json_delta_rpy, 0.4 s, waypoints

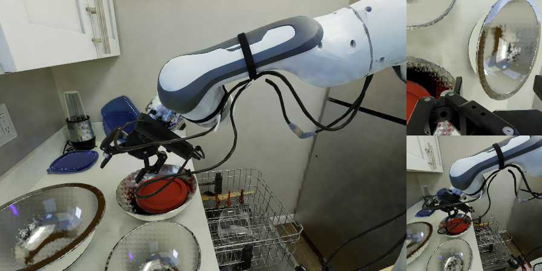R 615 -343 216, 64 4 -77, 77 4 64, 88. Camera 533 105 505, -26 -87 -41, -96 28 2

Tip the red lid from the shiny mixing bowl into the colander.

{"arm": {"position": {"x": 2.3, "y": -1.5, "z": 1.5}, "rotation": {"roll": 0.1, "pitch": -0.2, "yaw": -0.1}}}
